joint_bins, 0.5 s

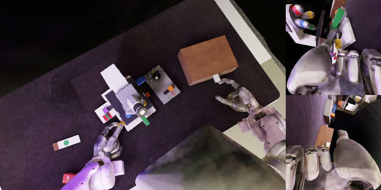R joints -43 -6 121 115 -84 14 3, 246 -326 61, 69 68 -26, -47 69 56, 78, tips -66 -49 200, -64 -138 200, -28 -76 100, -9 -79 93, 9 -87 83. L joints 70 -56 -27 110 7 -26 11, 346 83 53, 22 -96 -19, 32 25 -91, 35, tips -51 75 197, -50 119 198, -23 75 103, -3 77 97, 16 85 87. Camera 247 38 952, 17 -11 -98, -54 -84 0

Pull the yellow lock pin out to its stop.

128 128 128 128 128 128 128 217 128 128 128 128 128 128 128 128 128 128 128 128 128 128 128 128 128 128 128 127 127 129 18 131 133 126 130 122 126 128 128 128 128 128 128 128 128 128
